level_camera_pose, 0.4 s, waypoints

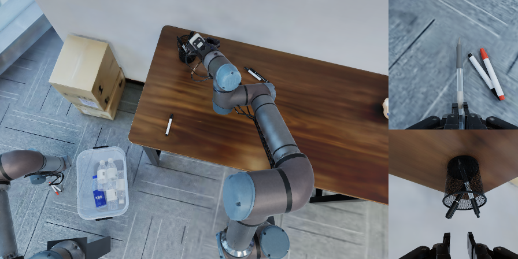R 55 936 659, -33 48 81, -93 0 -37, 26. L -785 1806 233, 9 97 -23, -92 0 -39, 8. Camera 1854, 5 96 29, 100 -5 0
R514734415467548581407500463026 L304952308509597477408500461008

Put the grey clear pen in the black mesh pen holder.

R516723409469557576407500463026 L303924311507598484408500461000
